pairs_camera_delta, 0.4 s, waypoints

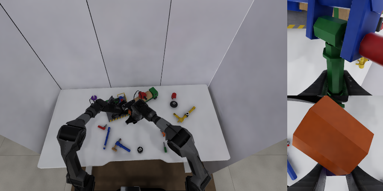R -48 152 1011, -11 46 88, 80 -48 35, 24. L -104 101 1060, 69 21 69, 58 -74 -35, 18. Camera 1071, -1 -56 -83

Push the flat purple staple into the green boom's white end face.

R: position x=-6 y=-7 z=+5 rotation rx=+1.1 ry=-0.3 rz=-0.2 grip=-3 | L: position x=+2 y=+0 z=-2 rotation rx=+0.0 ry=+0.3 rz=+0.2 grip=-18
